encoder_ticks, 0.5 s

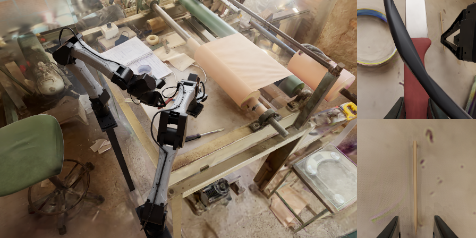R joints 46 149 138 -65 5 21, 397 73 29, 24 11 -97, 43 -91 0, 30. L joints -45 70 40 -24 -22 -67, 261 144 109, 65 -13 -75, 32 -85 42, 21. Camera -39 -581 937, 30 56 -77, 88 -48 -1
2576,3748,3618,1314,2110,2282,30,1530,2850,2505,1777,1802,1287,21

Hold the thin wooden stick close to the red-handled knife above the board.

2576,3753,3588,1359,2109,2280,30,1530,2850,2505,1777,1802,1287,0
